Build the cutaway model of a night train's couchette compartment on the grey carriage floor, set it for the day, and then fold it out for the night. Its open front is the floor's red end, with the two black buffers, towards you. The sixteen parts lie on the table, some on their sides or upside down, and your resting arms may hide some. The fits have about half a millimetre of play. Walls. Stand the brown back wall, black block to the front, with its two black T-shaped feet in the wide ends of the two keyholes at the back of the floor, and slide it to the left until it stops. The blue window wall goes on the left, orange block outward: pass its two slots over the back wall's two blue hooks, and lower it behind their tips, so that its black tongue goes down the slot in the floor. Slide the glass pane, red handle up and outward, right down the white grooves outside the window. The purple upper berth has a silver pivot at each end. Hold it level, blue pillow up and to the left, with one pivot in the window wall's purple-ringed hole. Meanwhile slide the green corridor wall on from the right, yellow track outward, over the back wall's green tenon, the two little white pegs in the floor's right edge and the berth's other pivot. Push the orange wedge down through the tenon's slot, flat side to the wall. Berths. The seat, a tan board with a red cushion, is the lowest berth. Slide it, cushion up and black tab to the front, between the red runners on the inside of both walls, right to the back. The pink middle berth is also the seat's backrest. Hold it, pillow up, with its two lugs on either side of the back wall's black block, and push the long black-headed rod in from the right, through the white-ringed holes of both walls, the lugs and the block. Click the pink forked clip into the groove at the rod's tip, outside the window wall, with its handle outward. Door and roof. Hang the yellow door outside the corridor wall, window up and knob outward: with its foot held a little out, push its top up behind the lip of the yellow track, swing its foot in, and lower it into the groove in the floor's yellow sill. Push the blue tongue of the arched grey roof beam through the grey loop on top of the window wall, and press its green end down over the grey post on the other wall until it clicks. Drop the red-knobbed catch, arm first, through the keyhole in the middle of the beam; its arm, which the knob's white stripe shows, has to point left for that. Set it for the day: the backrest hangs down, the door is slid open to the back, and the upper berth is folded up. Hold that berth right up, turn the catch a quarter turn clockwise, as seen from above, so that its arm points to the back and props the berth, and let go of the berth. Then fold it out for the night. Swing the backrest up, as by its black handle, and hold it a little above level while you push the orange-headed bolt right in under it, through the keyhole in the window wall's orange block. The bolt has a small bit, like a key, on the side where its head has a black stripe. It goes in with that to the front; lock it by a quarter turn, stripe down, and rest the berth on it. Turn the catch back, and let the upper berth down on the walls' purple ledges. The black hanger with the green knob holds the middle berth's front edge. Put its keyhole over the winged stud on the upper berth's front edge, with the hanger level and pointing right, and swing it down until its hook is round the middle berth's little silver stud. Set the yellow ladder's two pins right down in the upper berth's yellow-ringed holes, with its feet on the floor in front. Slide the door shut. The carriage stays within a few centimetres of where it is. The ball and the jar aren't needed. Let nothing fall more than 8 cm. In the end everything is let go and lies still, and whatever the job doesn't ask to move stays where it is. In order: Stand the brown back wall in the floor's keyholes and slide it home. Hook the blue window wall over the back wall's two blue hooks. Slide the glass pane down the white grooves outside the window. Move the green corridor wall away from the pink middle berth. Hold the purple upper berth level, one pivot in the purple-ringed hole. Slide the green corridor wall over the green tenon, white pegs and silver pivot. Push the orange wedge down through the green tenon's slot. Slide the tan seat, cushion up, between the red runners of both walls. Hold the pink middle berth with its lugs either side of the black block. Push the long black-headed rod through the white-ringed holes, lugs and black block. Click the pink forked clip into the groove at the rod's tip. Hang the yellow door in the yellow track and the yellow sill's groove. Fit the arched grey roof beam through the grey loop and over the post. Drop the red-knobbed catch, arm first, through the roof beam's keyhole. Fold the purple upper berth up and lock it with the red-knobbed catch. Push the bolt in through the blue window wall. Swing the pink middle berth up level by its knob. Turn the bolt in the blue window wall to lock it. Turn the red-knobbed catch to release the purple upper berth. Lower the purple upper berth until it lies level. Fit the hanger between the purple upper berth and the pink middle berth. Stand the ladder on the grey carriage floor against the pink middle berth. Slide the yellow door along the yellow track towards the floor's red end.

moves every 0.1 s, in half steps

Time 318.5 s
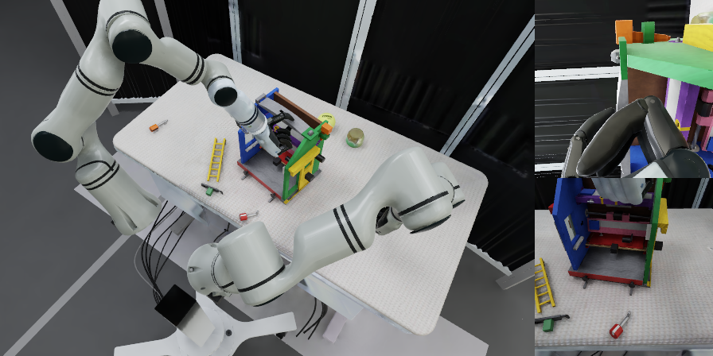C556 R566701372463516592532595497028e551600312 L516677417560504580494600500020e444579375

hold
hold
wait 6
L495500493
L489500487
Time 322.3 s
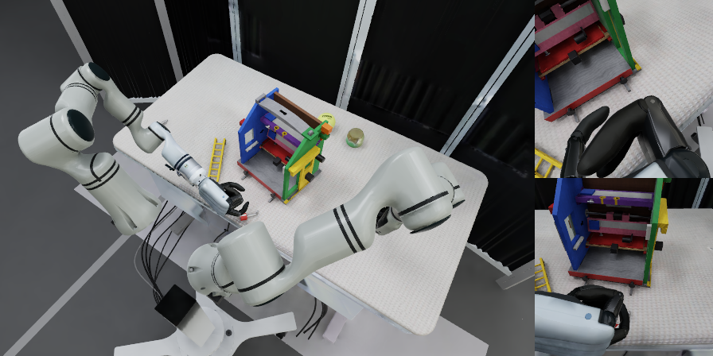C556 R566701372463516592532595497028e551600312 L482717378566565539532523408034e388644418

L473544467481490488500
L482526478487494493500
L489524485490496495500
L495526491492496495500
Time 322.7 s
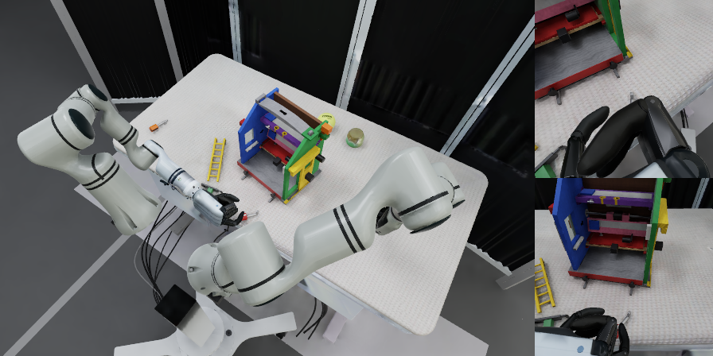C556 R566701372463516592532595497028e551600312 L478724374568564536537513408034e384655412

L493528489494496495500
L495520491494498495500
L495518493
L496514496496498500500
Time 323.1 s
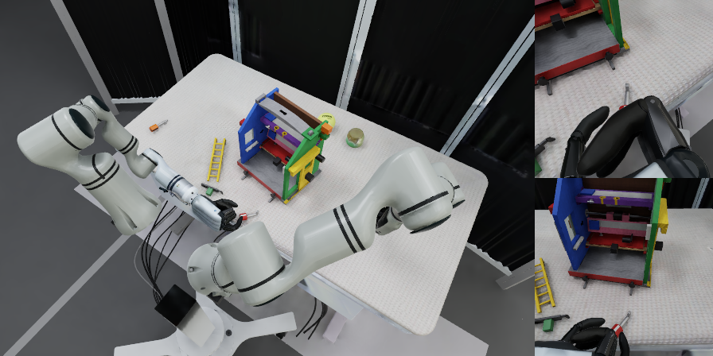C556 R566701372463516592532595497028e551600312 L477728373569564535538509408034e384660409

L500514498
L502514502
L504516504
L502512502
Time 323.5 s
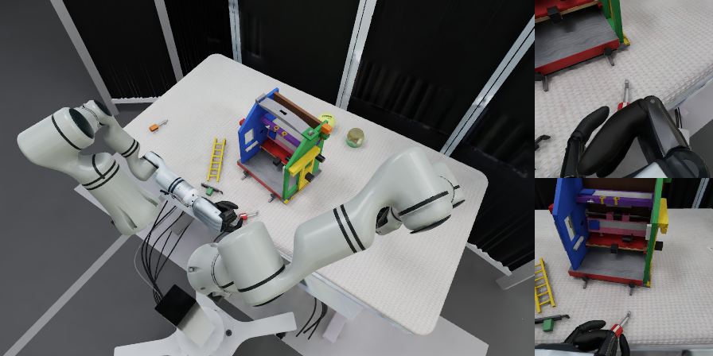C556 R566701372463516592532595497028e551600312 L478731373568564535539508408034e385663407

L500504500
hold
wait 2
L504514504
L507526507
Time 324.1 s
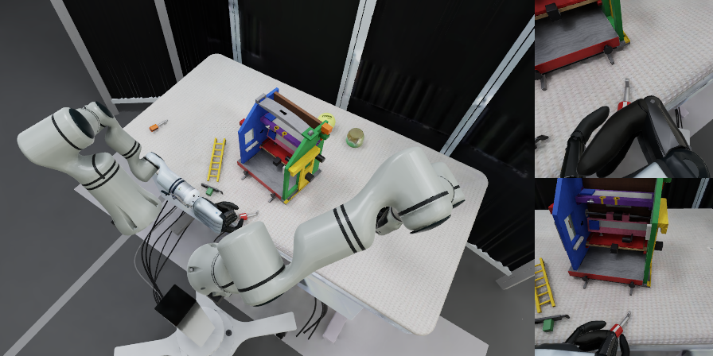C556 R566701372463516592532595497028e551600312 L478732373568564535539508408034e386664407

L510526505
L506512501
L504510500
L506514503500498498500
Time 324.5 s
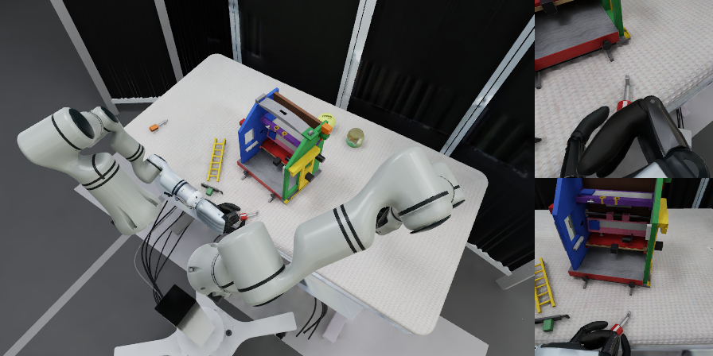C556 R566701372463516592532595497028e551600312 L479736374568564535539508408034e389667405

L506516503
L506514501
L506512503
L506510503
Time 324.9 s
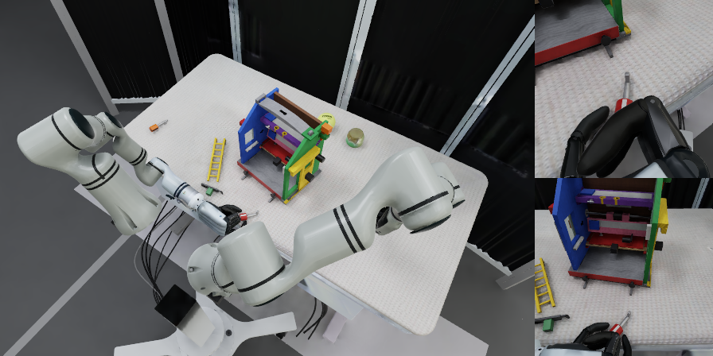C556 R566701372463516592532595497028e551600312 L480739374568564535540508409034e390669403

L504506502
hold
L502500500502500500462
L502500500502500500462
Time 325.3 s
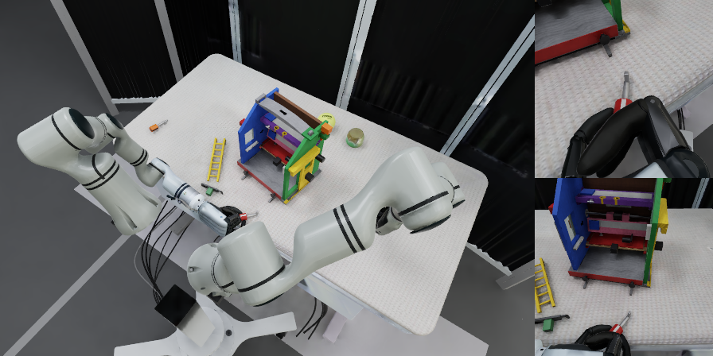C556 R566701372463516592532595497028e551600312 L480739374568564535539508408021e391670403

L502500502500500500484
L500500504500500500484
L500498502500500500484
hold
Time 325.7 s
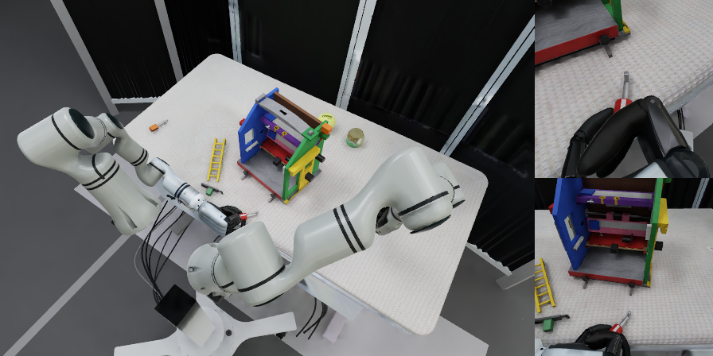C556 R566701372463516592532595497028e551600312 L480739374569564535539508408021e391669403

hold
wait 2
L500490500
L500480500
L502462504498498502490
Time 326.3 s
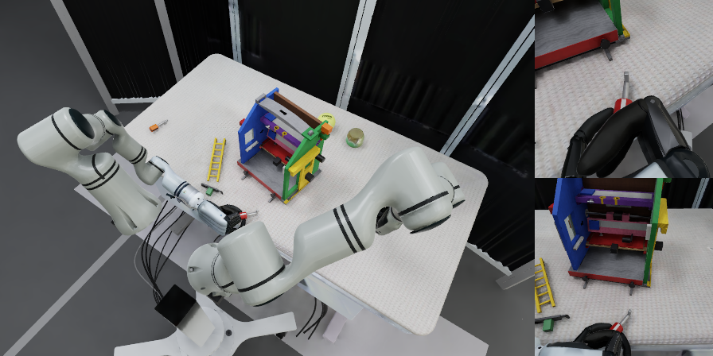C556 R566701372463516592532595497028e551600312 L480736374568564535539508408021e389667405

L503450508496496504490
L510442519489488507490
L515444530485482513490
L519444534480478516490
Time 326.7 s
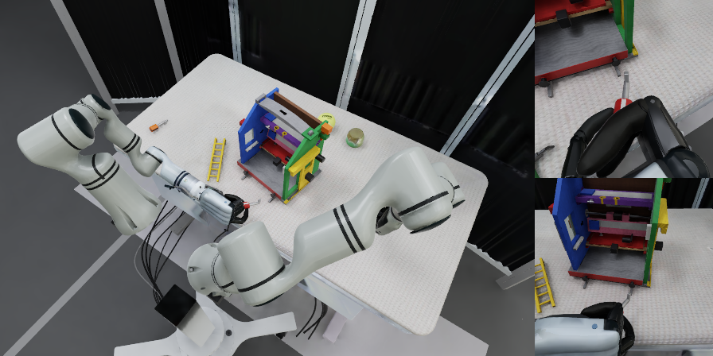C556 R566701372463516592532595497028e551600312 L483724378560572534548502412021e384659410

L520444538478478518490
L520444538476476518490
L520446538476476516490
L520446536476476516490
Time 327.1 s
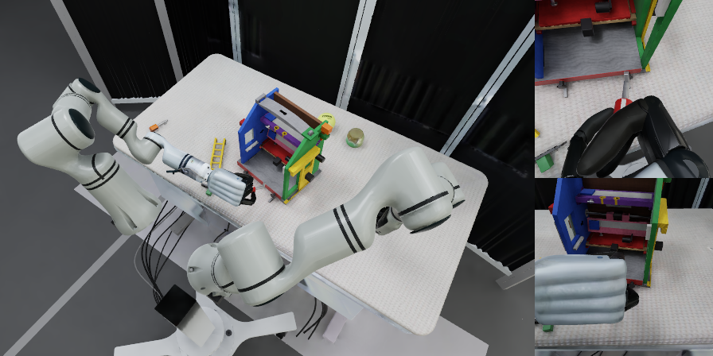C556 R566701372463516592532595497028e551600312 L487713385545584529562493422021e381650414

L522444536476476518490
L522444536476476518490
L520446536476476518490
L520446536476476518490
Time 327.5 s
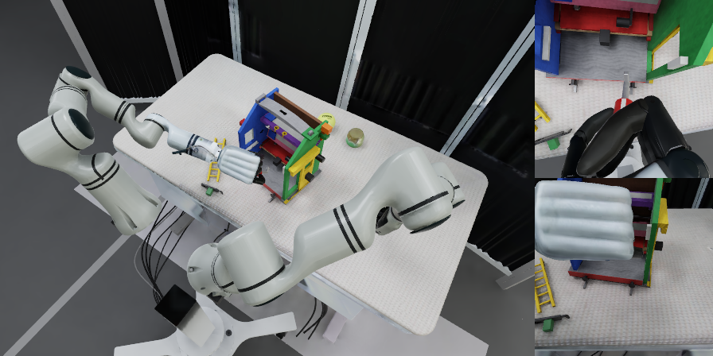C556 R566701372463516592532595497028e551600312 L492702392529594519576489436020e379644416

L522444536476476518490
L521444534476476516490
L521442532476476516490
L519440530476476516490
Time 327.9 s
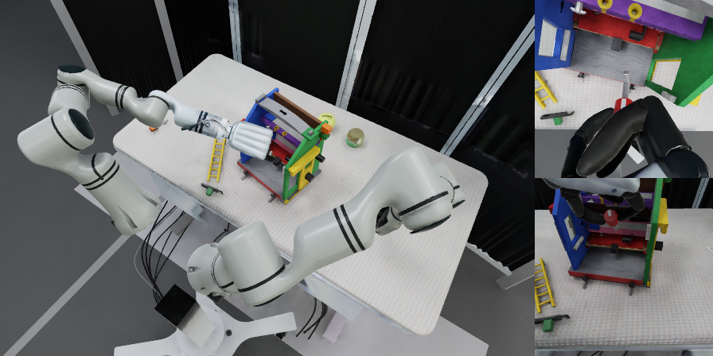C556 R566701372463516592532595497028e551600312 L496690399515599505588489453020e381643417

L517436528477476514490
L516436526477474512490
L516434526479474512490
L515434528479474512490
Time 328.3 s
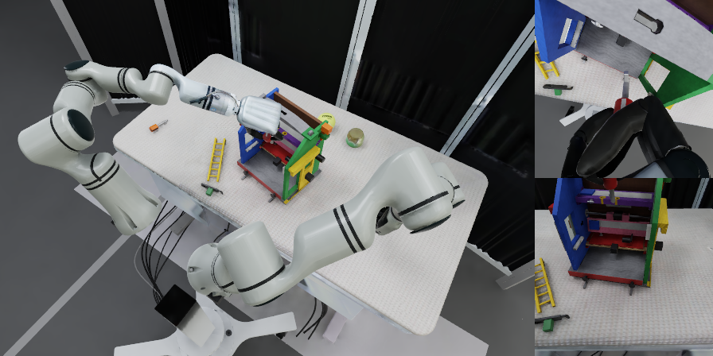C556 R566701372463516592532595497028e551600312 L499677404506599487596491473020e388640419

L513434531479474514490
L513438531479474514490
L515438530481474512490e547452513
L515448530483470508490e548466507
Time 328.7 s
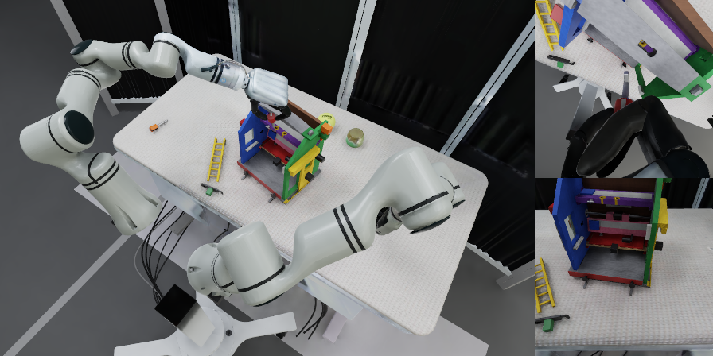C556 R566701372463516592532595497028e551600312 L502665410502596472600497494020e397630423

L516460526485466507490
L516472526489466505490
L518478526494464503490
L518482526494464503490
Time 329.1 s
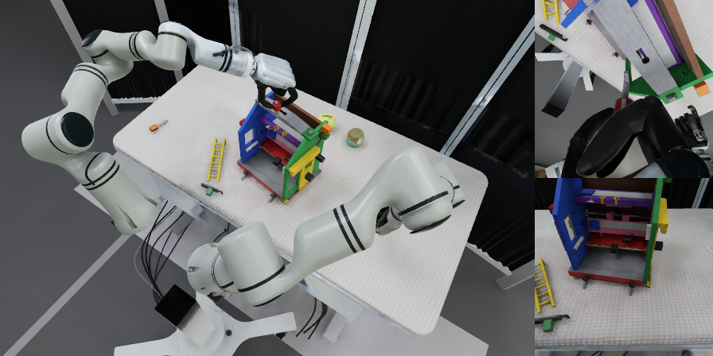C556 R566701372463516592532595497028e551600312 L506659414508593463598500520020e406623423

L518482526494464503490
L518484526492462503490
L518484526494464503490
L518484526493464505490
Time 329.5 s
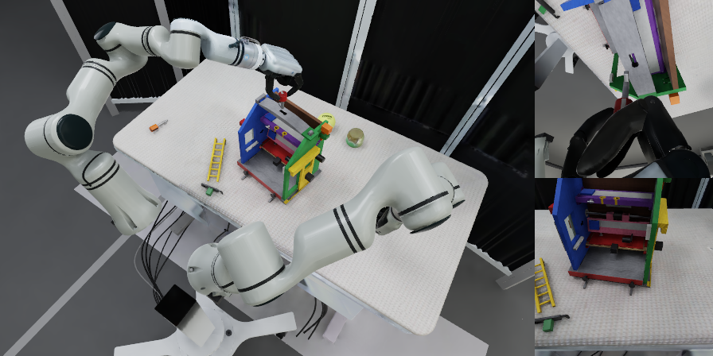C556 R566701372463516592532595497028e551600312 L510655419517590460589504546020e416618421

L518484524491464505490
L516488522492466503490
L514496520494470503490
L507502511498484504490
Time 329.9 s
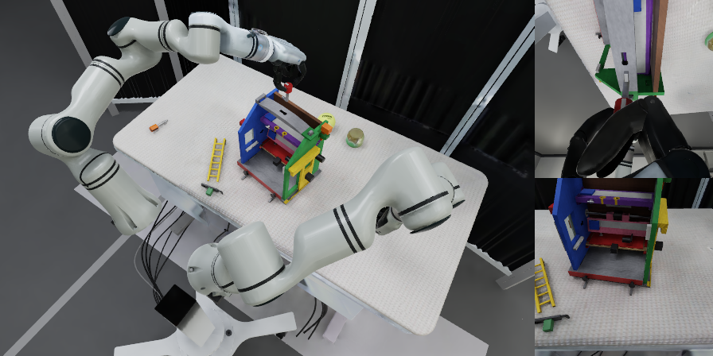C556 R566701372463516592532595497028e551600312 L513652423524588460576508564020e426613418

L504510504500494502490e515512495
L502518504498494500490e510518499
L504520504
L502516504498496502490
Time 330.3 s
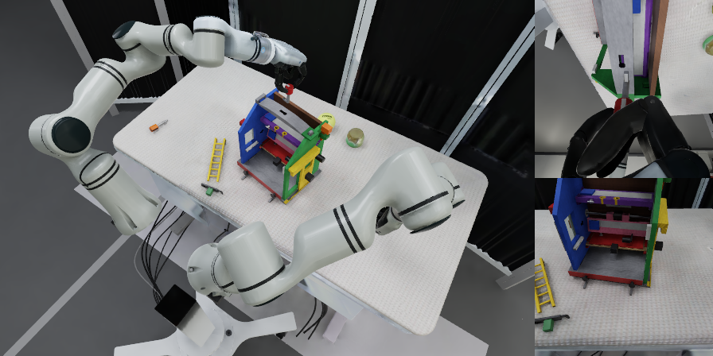C556 R566701372463516592532595497028e551600312 L513655424526588460574509567020e427615417

L502518504
L502518502
L500514502
L500508500
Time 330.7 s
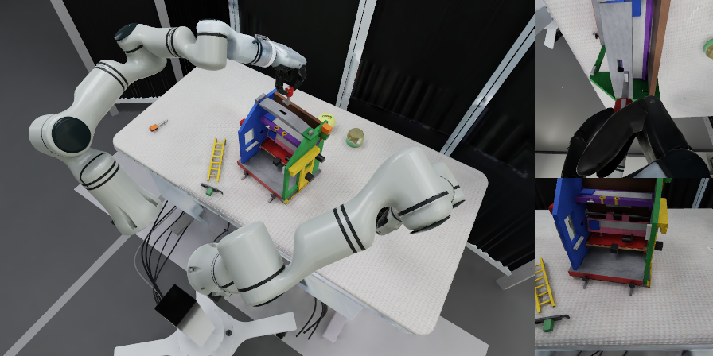C556 R566701372463516592532595497028e551600312 L513657425525588460573510567020e428616417

L500506500
L500504500
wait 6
L498506498
L497510494500502498490
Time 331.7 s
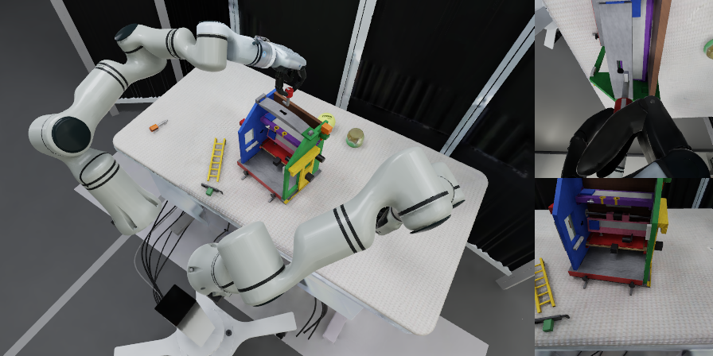C556 R566701372463516592532595497028e551600312 L513658424526588460574509567020e427617417

L495512491
L493512493500504498490
L494510495
L494510495
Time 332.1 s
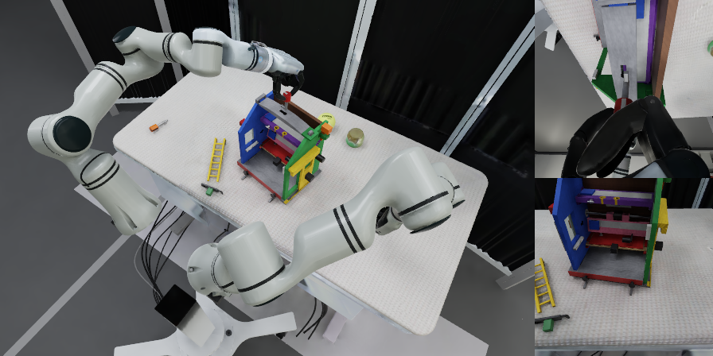C556 R566701372463516592532595497029e551600312 L512660423526588459575509566020e425619418

L495510493500502498490
L494510495
L498508498
L500508498
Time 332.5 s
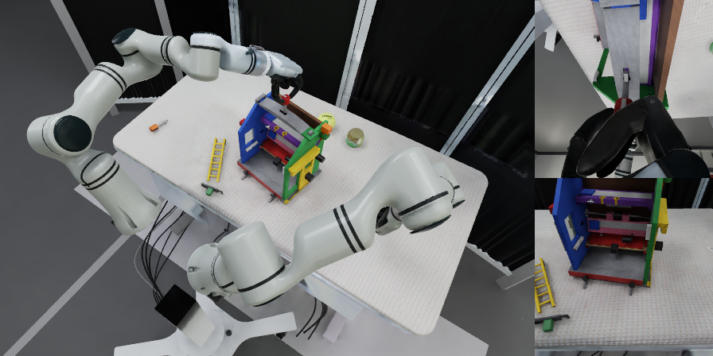C556 R566701372463516592532595497029e551600312 L511662423526587459575508565020e424620419

L500508498
L500508500
L500506500
L500506498
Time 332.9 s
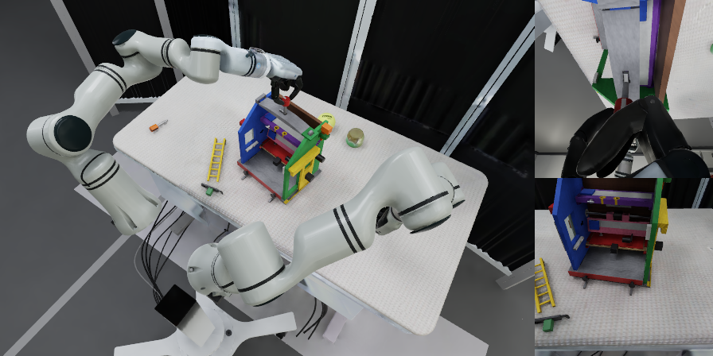C556 R566701372463516592532595497029e551600312 L511663423526587459575508565020e424621419

L500508498
L500510498
L500500500
L500500500
